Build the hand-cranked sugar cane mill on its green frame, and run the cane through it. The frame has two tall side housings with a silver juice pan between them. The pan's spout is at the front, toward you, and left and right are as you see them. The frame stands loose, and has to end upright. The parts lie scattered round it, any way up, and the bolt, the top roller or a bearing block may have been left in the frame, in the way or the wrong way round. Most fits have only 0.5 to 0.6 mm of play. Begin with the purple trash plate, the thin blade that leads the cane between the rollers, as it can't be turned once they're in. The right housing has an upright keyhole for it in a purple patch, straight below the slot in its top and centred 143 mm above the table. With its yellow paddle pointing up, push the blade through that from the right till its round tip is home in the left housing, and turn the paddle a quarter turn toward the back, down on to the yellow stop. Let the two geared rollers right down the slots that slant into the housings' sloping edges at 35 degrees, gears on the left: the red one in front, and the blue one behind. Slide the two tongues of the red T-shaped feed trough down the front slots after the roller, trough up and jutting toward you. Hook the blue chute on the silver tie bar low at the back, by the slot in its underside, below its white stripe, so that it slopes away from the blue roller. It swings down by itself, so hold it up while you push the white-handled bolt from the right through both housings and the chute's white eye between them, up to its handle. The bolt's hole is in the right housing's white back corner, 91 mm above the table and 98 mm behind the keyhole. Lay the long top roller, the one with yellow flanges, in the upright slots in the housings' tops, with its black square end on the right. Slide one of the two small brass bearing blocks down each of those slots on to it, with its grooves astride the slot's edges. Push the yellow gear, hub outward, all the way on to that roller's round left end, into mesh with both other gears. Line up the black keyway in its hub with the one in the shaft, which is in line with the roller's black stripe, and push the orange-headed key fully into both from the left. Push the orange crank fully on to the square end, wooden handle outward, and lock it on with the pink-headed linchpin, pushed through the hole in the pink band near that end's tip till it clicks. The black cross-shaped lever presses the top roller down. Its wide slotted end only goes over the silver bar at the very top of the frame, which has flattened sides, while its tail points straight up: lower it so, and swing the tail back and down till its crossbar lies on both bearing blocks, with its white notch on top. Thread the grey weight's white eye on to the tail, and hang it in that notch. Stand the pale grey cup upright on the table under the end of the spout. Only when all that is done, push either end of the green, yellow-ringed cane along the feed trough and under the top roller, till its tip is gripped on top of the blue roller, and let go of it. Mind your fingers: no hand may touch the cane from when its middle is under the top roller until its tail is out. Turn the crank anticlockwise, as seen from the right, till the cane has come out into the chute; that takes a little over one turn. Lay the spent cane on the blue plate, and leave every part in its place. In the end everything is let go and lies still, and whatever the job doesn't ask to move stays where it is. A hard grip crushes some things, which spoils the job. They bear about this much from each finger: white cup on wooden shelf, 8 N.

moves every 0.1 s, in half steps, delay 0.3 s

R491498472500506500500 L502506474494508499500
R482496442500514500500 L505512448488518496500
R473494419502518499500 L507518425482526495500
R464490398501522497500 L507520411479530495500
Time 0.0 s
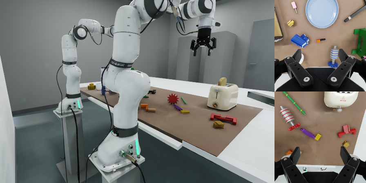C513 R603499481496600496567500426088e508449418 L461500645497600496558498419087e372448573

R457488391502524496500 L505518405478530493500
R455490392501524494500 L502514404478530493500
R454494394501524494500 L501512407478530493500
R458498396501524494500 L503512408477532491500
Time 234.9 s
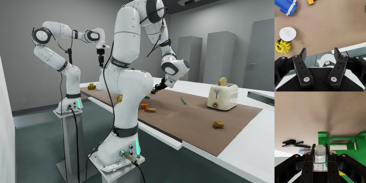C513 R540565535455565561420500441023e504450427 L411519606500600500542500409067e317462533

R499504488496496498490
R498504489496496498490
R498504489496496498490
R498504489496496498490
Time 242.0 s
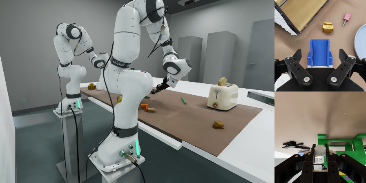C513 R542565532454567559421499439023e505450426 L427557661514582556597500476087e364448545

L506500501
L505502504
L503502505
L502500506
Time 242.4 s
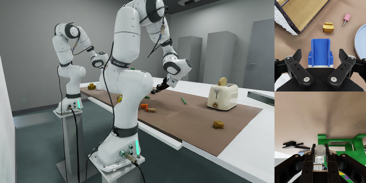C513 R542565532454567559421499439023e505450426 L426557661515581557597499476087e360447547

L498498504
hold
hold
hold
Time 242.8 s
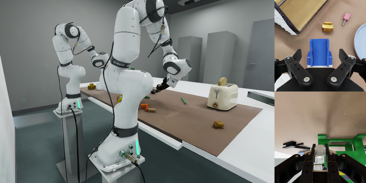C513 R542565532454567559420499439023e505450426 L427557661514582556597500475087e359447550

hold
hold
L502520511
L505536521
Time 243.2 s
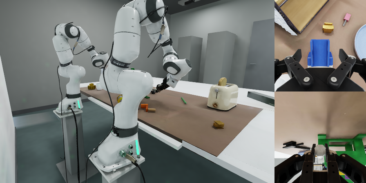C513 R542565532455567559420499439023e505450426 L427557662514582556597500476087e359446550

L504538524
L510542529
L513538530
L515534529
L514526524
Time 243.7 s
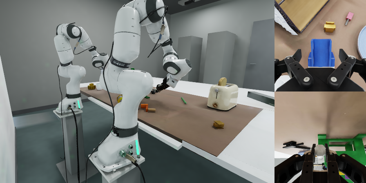C513 R542565532455567559420499440023e505450426 L426560663512582557597502477087e362446553

L514522520
L512518518
L511516516
L511516516
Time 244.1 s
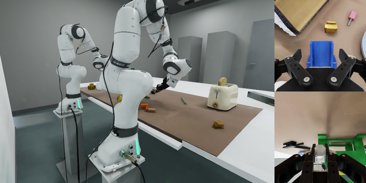C513 R542565532455567559420499440023e505450426 L427565666512582556597502477087e366446559

L512518514
L512518514498502494500
L511514509498502494500
L512508506497502495500
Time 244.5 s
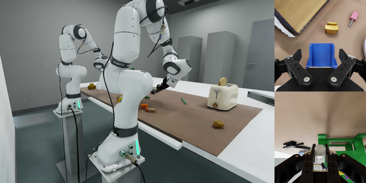C513 R542565532455566559420499440023e505450426 L427567668512581557597502477087e367446564

L509504503
L508502502
L507502500
L507502500
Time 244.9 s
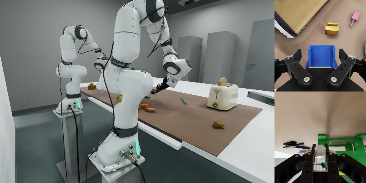C513 R542565532455566559420499440023e505450426 L428569669512581557597502477087e368447567

L506502498
L504502499
hold
hold
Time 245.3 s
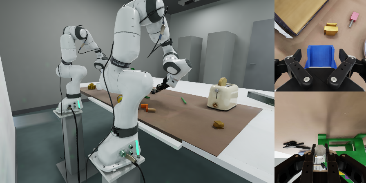C513 R542565532455566559420499440023e505450426 L428569669513581557597501477087e368447568

hold
L500500500500500500460
L500500500500500500460
L500500500500500500460
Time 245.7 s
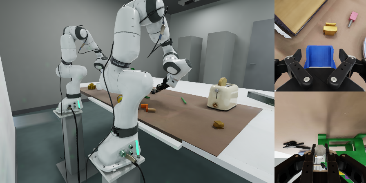C513 R542565532455566559420499440023e505450426 L429569669514582556597500476087e368447568

L500500500500500500460
L497500499500500500460
L497500499500500500460
L497500499500500500460
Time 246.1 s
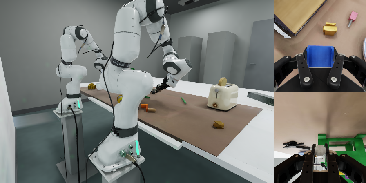C513 R542565532455566559420499440023e505450426 L429569669514582556597500476057e368447568

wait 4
L499484498
L499468498
L499434498
L498404494
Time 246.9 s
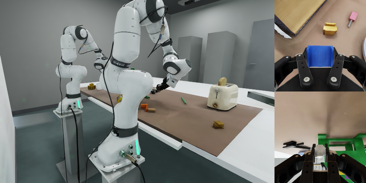C513 R542565532455566559420499440023e505450426 L429569670514582556597499476057e368447568

L495412486507500503490
L491430480509498503490
L490454475508496504490
L490472478505496504490
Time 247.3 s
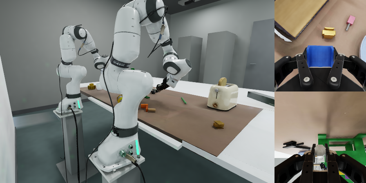C513 R542565532455566559420499440023e505450426 L430564672516584553597497475057e366446566

L490480482
L494482485
L495482486
L495484489
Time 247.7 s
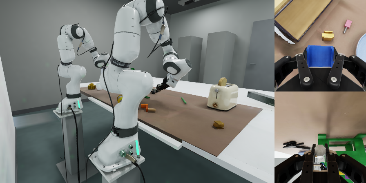C513 R542565532455566559420499440023e505450426 L429559671515582555597499475057e364446560

L495488493
L496496498
hold
L501506502
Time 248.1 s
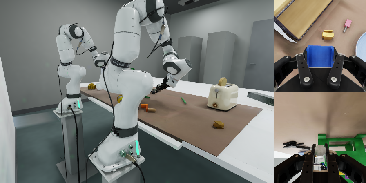C513 R542565532455566559420499440023e505450426 L429557670514582556597500476057e363446557

L502506503
L505504504
L505504504
L505504504
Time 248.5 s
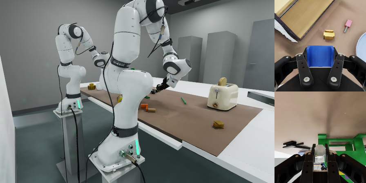C513 R542565532455566559420500440023e505450426 L428556669513582556597501476057e363446555

L505504504
L505504504
L505504504
L505504504
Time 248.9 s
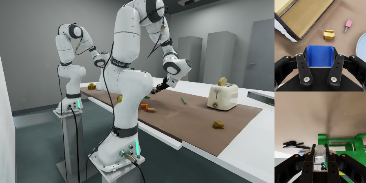C513 R542565532455566559420500440023e505450426 L428556669513582556597500477057e363446555

L505504504
L505504504
L505502504
L505500504
L502498503
hold
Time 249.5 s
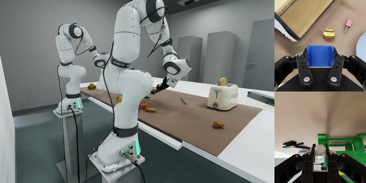C513 R542565532455566559420500440023e505450426 L428557669513582556597500477057e363446556

hold
hold
hold
L524468479492510506490
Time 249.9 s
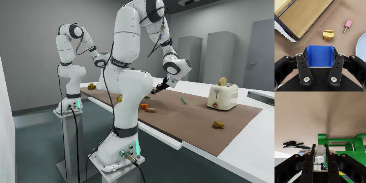C513 R542565532455566559420499440023e505450426 L429557669513582556597500477057e363446557

L550438456484516511490
L565426439477522516490
L569422428478522518490
L562428424479522515490
L554442424480520514490
L553452425479520515490
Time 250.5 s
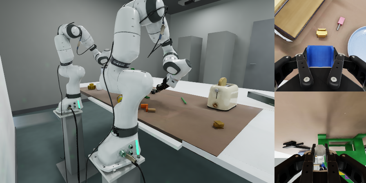C513 R542565532454566559420499440023e505450426 L436551666513586549596502471057e360446556

L554460424477520513490
L538472442482516510490
L544476441482516510490
L551482436481518511490
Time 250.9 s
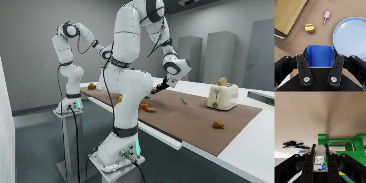C513 R542565532454566559420499440023e505450426 L446543656510591540593506463057e357446555

L563484425476520511490
L552490442480516509490
L557492442480516509490
L559494438478518510490
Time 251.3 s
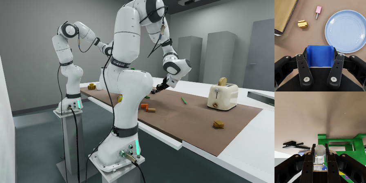C513 R542565532454566559420499439023e505450426 L453538649508594534590508458057e358446555

L567492428475520513490
L554494441480516509490
L557494439480516509490
L560496435478516510490
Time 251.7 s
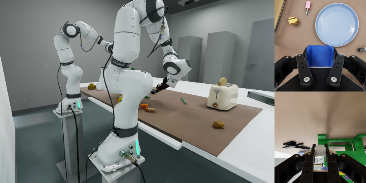C513 R542565532454566559420499439023e505450426 L460537643506596529588509453057e360446557

L566496423476518511490
L553496437480516509490
L557498434480516509490
L557500432478516510490
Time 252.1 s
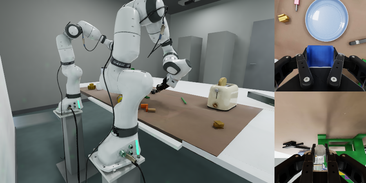C513 R542565532454567559420499439023e505450426 L468535635503597522585509448057e364446561

L566500423476518511490
L552500435480514509490
L557502434480514509490
L559502430478514510490
